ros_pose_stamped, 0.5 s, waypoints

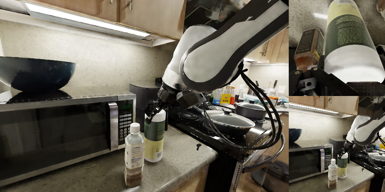R 626 162 194, 40 10 -91, -26 97 -1, 85. Camera 261 423 386, 85 -48 -21, -48 -88 5
pose: {position: {x: 0.6260, y: 0.1621, z: 0.1937}, orientation: {x: -0.127, y: 0.969, z: 0.024, w: 0.211}}
gripper: {position: 0.0854}

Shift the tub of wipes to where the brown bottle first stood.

pose: {position: {x: 0.6595, y: -0.0014, z: 0.2006}, orientation: {x: -0.003, y: 0.977, z: -0.002, w: 0.214}}
gripper: {position: 0.0458}
